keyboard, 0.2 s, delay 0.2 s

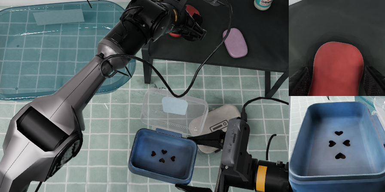R 86 737 161, -89 39 24, 27 1 96, 88. L 87 718 483, 37 77 52, 81 0 -58, 53. Camera 890, 0 93 38, 100 0 0

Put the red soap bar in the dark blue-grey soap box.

R> x41 L> a1 r15 s1 x41
